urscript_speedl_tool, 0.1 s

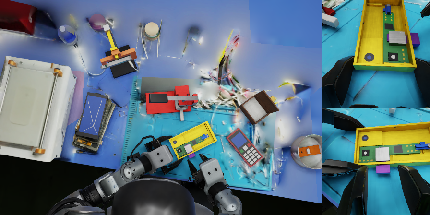R 106 834 -39, -42 61 67, 89 14 42, 33. L 46 862 -7, 78 50 37, 44 -1 -90, 68. Camera 873, 1 99 14, 100 -1 0

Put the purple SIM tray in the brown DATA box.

speedl(in_tool([-0.009, 0.003, 0.021, -0.03, 0.06, -0.06]), a=5) # right
rq_move(168) # right
speedl(in_tool([0.000, 0.000, 0.000, 0.00, 0.00, 0.00]), a=5) # left
rq_move(92) # left
